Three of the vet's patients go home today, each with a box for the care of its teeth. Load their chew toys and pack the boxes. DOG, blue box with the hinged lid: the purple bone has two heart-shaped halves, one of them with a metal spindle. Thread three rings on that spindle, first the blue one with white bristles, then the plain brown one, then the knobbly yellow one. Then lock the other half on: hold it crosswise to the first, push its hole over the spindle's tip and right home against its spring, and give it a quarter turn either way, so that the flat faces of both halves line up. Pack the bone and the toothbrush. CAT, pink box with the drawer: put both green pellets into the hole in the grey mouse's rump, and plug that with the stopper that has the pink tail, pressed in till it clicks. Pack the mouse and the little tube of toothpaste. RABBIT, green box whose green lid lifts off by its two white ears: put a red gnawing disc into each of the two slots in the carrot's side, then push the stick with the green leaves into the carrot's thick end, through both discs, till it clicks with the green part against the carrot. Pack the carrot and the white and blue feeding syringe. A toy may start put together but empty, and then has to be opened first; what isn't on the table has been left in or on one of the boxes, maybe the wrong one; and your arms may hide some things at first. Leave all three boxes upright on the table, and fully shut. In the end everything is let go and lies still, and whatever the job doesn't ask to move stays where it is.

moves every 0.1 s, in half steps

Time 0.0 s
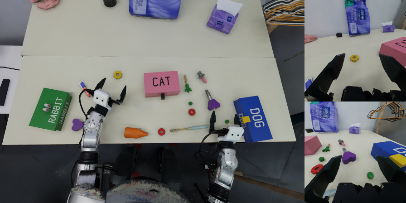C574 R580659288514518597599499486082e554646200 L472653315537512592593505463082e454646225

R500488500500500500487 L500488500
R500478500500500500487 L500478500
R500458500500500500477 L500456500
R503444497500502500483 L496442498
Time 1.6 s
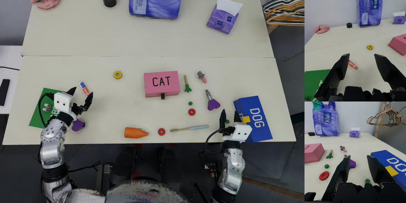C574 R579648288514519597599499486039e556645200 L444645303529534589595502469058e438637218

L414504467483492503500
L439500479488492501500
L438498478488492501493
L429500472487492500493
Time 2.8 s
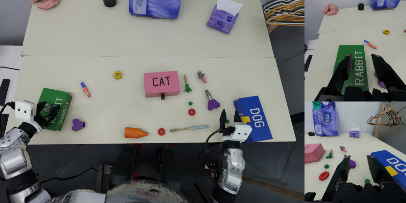C574 R579648288514519597599499486039e557645200 L417648291522554581597498476046e429625214

L458494485496494505500
L463492490497494503500
L467492491497494503500
L473492492498496504500
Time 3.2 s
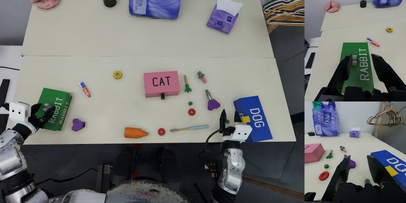C574 R579648288514519597599499486039e557645200 L413648289521556580597497477046e428623214

L475492493498496504500
L473492492498496504500
L469492490498494504500
L475490493498494504500
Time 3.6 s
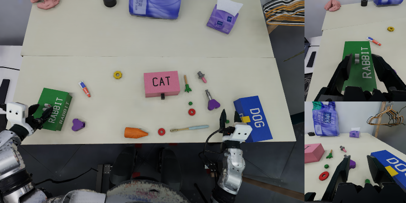C574 R579648288514519597599499486039e557645200 L411648288520557580597497477046e427623214

L480490495
L484490497
L484490497
L484490497
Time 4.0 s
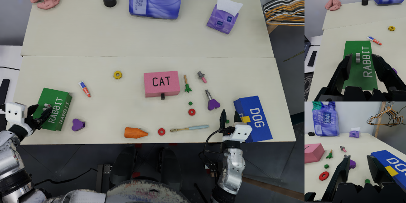C574 R579648288514519597599499486039e557645200 L410648288519558579598498478046e427622214

L486490498
L490494498
L495496497
L496498498
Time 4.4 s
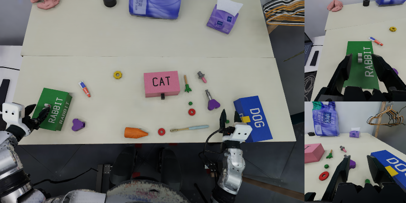C574 R579648288514519597599499486039e557645200 L409647288518557580598499479046e427622214

hold
hold
hold
L499508502
L497518505
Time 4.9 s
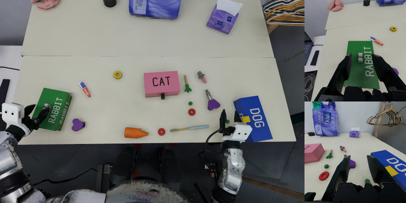C574 R579648288514519597599499486039e557645200 L408647288517558580598499480046e427622214

L498530508
L501536507
L501534507
L502526505
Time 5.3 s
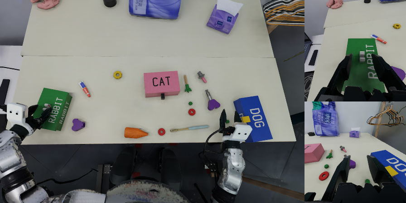C574 R579648288514519597599499486039e557645200 L408652289517558580598499480046e428623215

L504522506
L504520506
L506520507
L506520507
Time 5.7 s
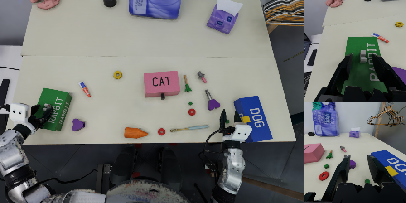C574 R579648288514519597599499486039e557645200 L408655290517558580598499480046e428625217

L506516505
L506514505
L505510504
L505508504
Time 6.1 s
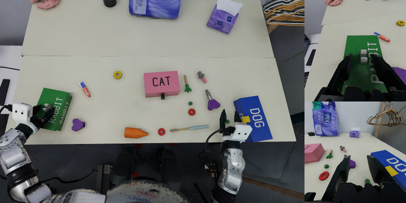C574 R579648288514519597599499486039e557645200 L408657290517558580598499480046e429625217

L505506503503500499488
L507502503503500499488
L507502503503500499493
L505500503
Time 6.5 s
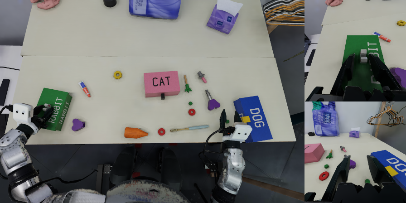C574 R579648288514519597599499486039e557645200 L408657290516557580598499480034e429626217

L504502502
hold
L504500502500502500466
L502500501500502500466
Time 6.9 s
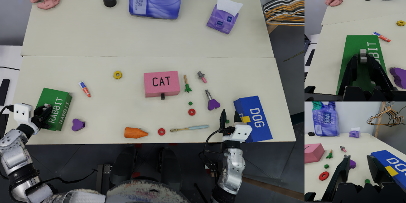C574 R579648288514519597599499486039e557645200 L408657290517557580598499480016e429626217

L502500501500500500481
L500500500500500500489
L500500500500500500489
L500500500500500500489
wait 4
L500490500
L500480500
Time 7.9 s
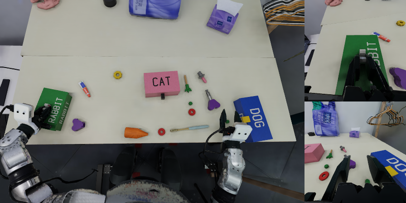C574 R579648288514519597599499486039e557645200 L408657290517558580598499480012e429626217

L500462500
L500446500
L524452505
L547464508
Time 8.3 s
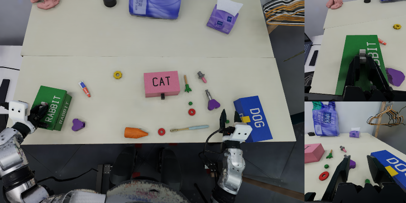C574 R579648288514519597599499486039e557645200 L410650291516558580598500480012e428624216

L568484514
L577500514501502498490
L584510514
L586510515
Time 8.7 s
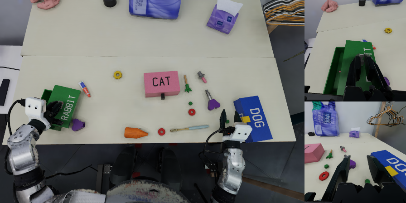C574 R579648288514519597599499486039e557645200 L423650293517557580598500479005e430628216

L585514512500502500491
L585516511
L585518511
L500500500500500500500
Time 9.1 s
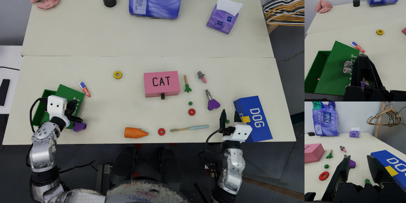C574 R579648288514519597599499486039e557645200 L436652296518557580598500479000e434633218

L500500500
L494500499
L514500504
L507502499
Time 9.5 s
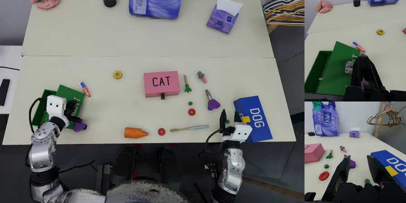C574 R579648288514519597599499486039e557645200 L435652296517557580598501480000e434633218

L504502500
L504502500
L501502498500500504514
L497502497500500513511
L491502491501500527518
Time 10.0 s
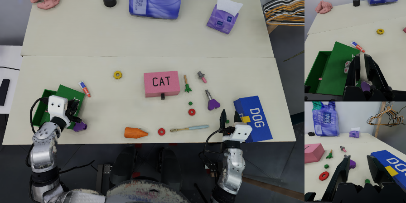C574 R579648288514519597599499486039e557645200 L436652295515558580598504479013e434632217

L485502489502500538511
L479500488503498546517
L480496491503498546512
L481500489503498546517
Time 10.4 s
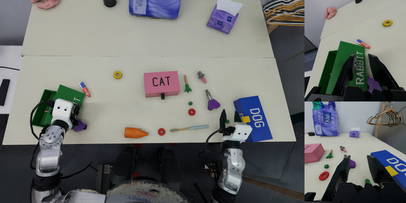C574 R579648288514519597599499486039e557645200 L434653293503559581595524479031e433631214

L481502489503498546512
L486502491503500532506
L487502494503500532500
L486504491501500536500
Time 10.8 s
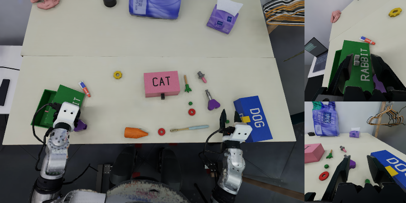C574 R579648288514519597599499486039e557645200 L431654291489557581587545480042e433630212

L488502492501500531500
L489500495502500525500
L489500495503498523500
L491500496501498516500
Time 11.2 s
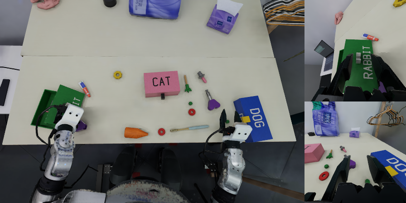C574 R579648288514519597599499486039e557645200 L430655291482555582580556480042e433629211

L493498497502500510500
L493498497499500506500
L494498499
L494498499
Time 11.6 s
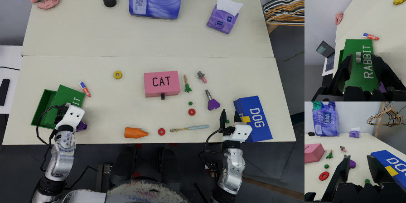C574 R579648288514519597599499486039e557645200 L430655290481555582579558480042e432629210

L494498499
L496498500
hold
hold
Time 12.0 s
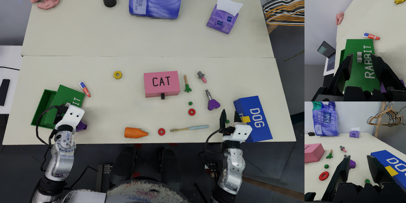C574 R579648288514519597599499486039e557645200 L429655290480554582578559480042e432629210

hold
L493504501502500501500
L485510504503502499500
L481514507
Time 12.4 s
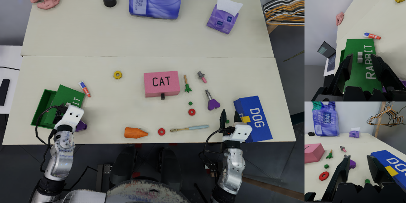C574 R579648288514519597599499486039e557645200 L428656291480553582578560480042e432629210

L481514507
L486512507
L488512508503500499500
L490512507
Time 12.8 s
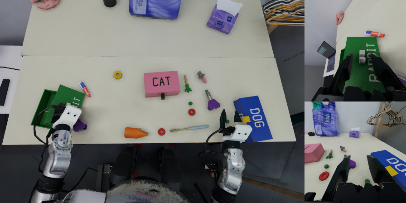C574 R579648288514519597599499486039e557645200 L425658292480553583578560480042e432629210

L493512506
L495510506
L497506505
L499504502
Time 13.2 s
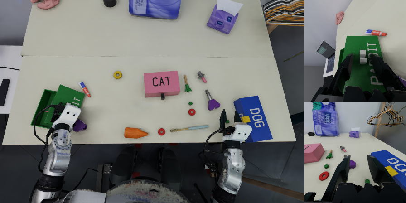C574 R579648288514519597599499486039e557645200 L424659293480552583577560480042e433629210

L500502500501500498492
L502502501501500498492
L500502500501500498495
hold
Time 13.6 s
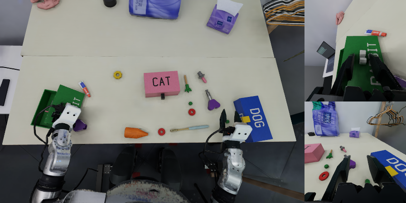C574 R579648288514519597599499486039e557645200 L425659293481552583578560480035e433629210

hold
hold
L500500500500500500465
L500500500500500500465
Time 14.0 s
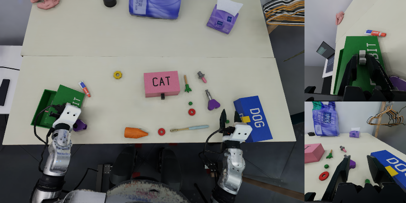C574 R579648288514519597599499486039e557645200 L425659293481552583578560480016e433629210

L500500500500500500480
L500500500500500500489
L500500500500500500489
L498500499500500500489
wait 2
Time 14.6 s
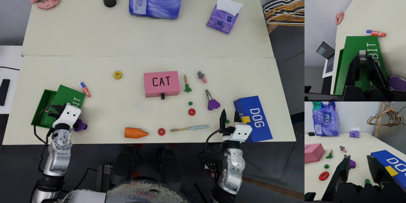C574 R579648288514519597599499486039e557645200 L425659293481552583578560480012e433629210

hold
hold
L500490500
L503480499
L509462500
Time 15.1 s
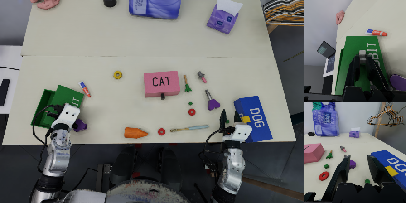C574 R579648288514519597599499486039e557645200 L424658292480552583577560480012e432629210

L514446502
L536458508500502487490
L554474512499502478490
L575496515500502467490
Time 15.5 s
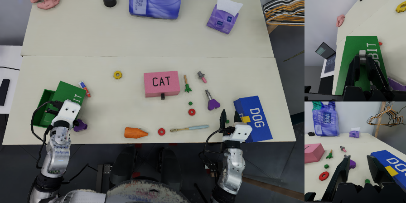C574 R579648288514519597599499486039e557645200 L430651294485554583582554481012e432629214

L582514513497502463490
L570518510496504470490
L572518511496506470490
L580518513495506467490
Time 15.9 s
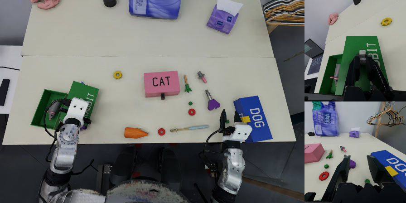C574 R579648288514519597599499486039e557645200 L441654296495557582591536480012e436635218

L573512514498506471490
L574516512496506470490
L580518513497506468490
L575514515498506471490
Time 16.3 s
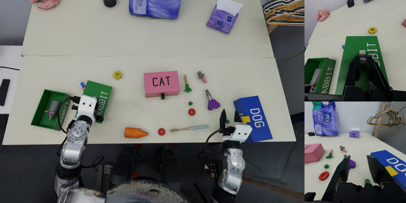C574 R579648288514519597599499486039e557645200 L453657299507557582596518479012e443640223

L567518511496506474490
L563518511497506477490
L561518511497508477490
L549508509501508483490
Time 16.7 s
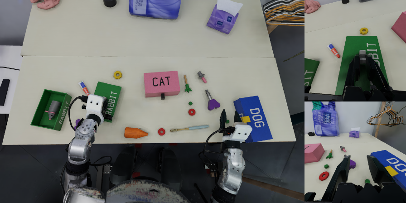C574 R579648288514519597599499486039e557645200 L461661300514558580598505479012e448643224

L538510509503506488490
L532514506503506493490
L524516505503506495490
L521514503502506496490
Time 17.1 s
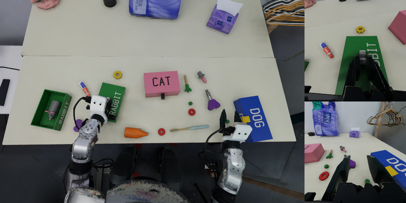C574 R579648288514519597599499486039e557645200 L464664300518557580598500478012e449644223

L520512505502506496490
L521510503502506496490
L519510502
L517508501
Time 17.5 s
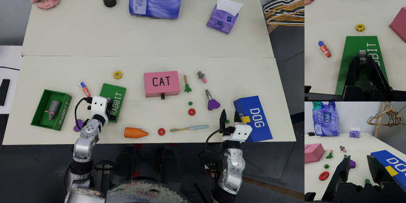C574 R579648288514519597599499486039e557645200 L464666300519557580598499478012e449644222

L516504503
L517502501
L518500499
L518500499
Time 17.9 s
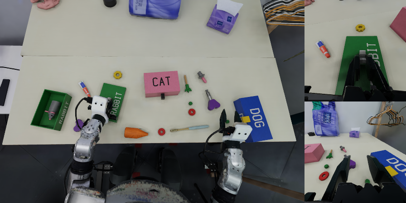C574 R579648288514519597599499486039e557645200 L464667301519556580598500478012e450644222

L518500499
L518500499
L513500500
L512500499
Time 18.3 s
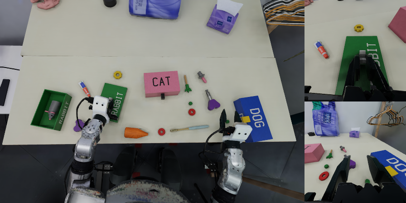C574 R579648288514519597599499486039e557645200 L466667301520556580597499477012e450644222

L507500499
L504500500
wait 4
R499500502e502500501
R505498504502504501500e500500504
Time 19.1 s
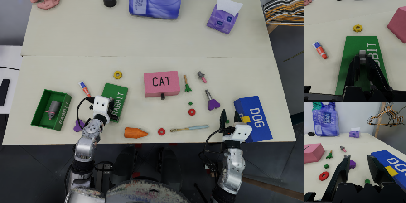C574 R580648288515519597599499485039e557645200 L466667301520556580597499476012e450644222

R510498507501510503500e499502506
R513498510503514503500e498502510
R516500512504520506500e496504514
R521504512503524508500e495504515
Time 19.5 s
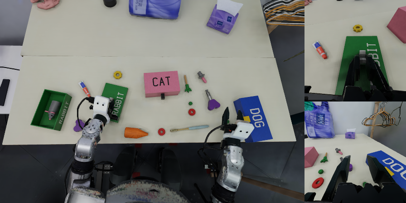C574 R583647290524517595597500475039e557645202 L466667301521556580597499476012e450644222

R523502513505528509500e495504520
R524504511505532509500e494504522
R524506509502536510500e494504523
R525508507501538512500e495504526
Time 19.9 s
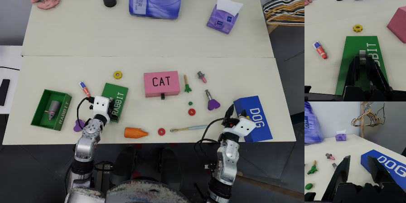C574 R589646292543516589589505456039e556646206 L466667301521556580597499476012e450644222

R524508505499540511500e493504530
R521514498497540512500e491502529
R516514494497540512500e491502529
R513518491494542513500e493500530
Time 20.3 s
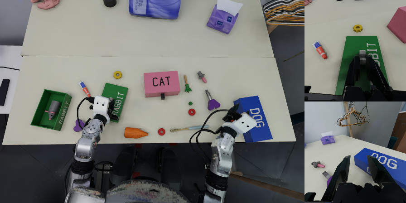C574 R594648291564520575575509434039e555646211 L466667301521556580597499476012e450644222

R508518488492542512500e492500532
R502516486493540510500e492500532
R497516483491538509500e491498529
R494514480491538509500e491498529
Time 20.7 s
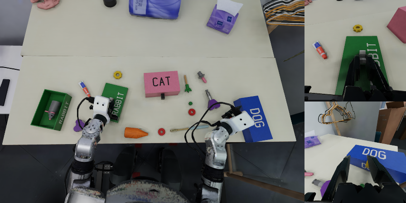C574 R596650288579526555555509417039e554646216 L466667301521556580597499476012e450644222

R488512479490536508500e491498529
R484510477490534508500e490496526
R481508478488530508500e491496524
R481506478490526507500e492496523
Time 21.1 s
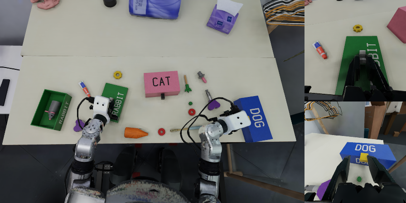C574 R595651283588533535535506406039e552645221 L466667301521556580597499476012e450644222

R481504480489522504500e493496519
R482504483489520504500e492496516
R481502489492516503500e492496516
R484502492495510502500e494498513
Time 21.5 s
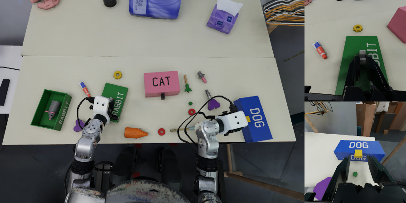C574 R593652279591536521523501403039e552645223 L466667301521556580597499476012e450644222

R486500496497506501500e497498507
R490498502e497500505
R490498507
R492498507
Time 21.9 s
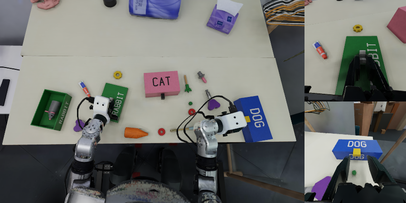C574 R592652278591537519520500402039e551645224 L466667301521556580597499476012e450644222

R492498507
R493498506
R494498504
R497498503
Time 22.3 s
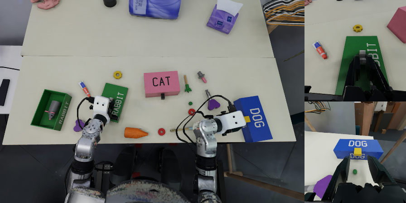C574 R591652279591537519521501402039e551645224 L466667301521556580597499476012e450644222

hold
hold
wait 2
R508508502 L500500500500500500534
R516516503501502498500 L500500500500500500534
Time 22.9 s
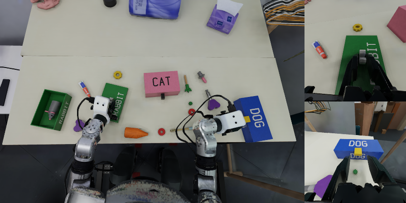C574 R591653279591537520521501402039e551645225 L466667301521557580597499476028e450644222

R528526506502506496500 L499488497502500501526
R537528506503508495500e487500509 L498478495502500501507
R541522506502506496500e489500510 L495460487
R541516501 L492448483
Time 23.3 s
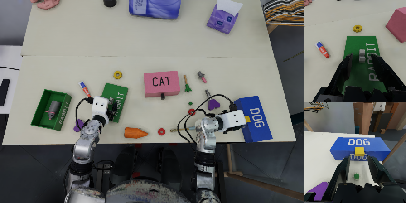C574 R596657281592536518518501402039e550645226 L466664299520557579597499475044e449644222

R535506501 L494452484
R524504500 L497460488
R515500500 L496476494
R509500500 L498486499
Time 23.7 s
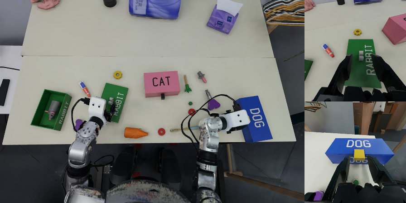C574 R600658281592535517518501402039e550644226 L465658297521557579597499475044e449644223

R507498499501502498482 L497494501
R505498498501502498482 L499494502
R505498498501500498490 L499494502
R504496500 L499494502
